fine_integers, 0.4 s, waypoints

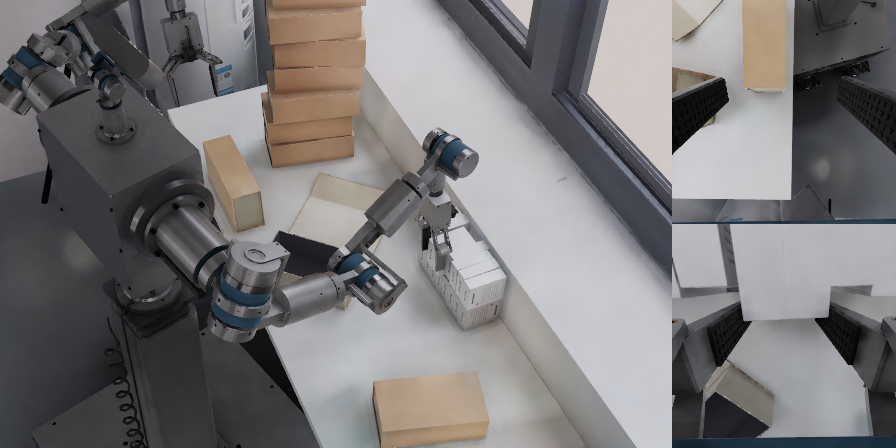R 575 -258 120, 6 -2 -100, -27 -96 0, 59. L 388 397 242, -8 -34 -94, -97 26 -1, 92. Camera -545 -1304 1840, 43 53 -73, 78 -63 0
57546,-25789,11986,31017,-4245,943,5896,38761,39720,24244,17358,-22590,3177,9221

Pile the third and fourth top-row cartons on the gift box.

58290,-25997,11989,31020,-4278,967,4564,38557,39227,23915,17313,-22587,3041,9339
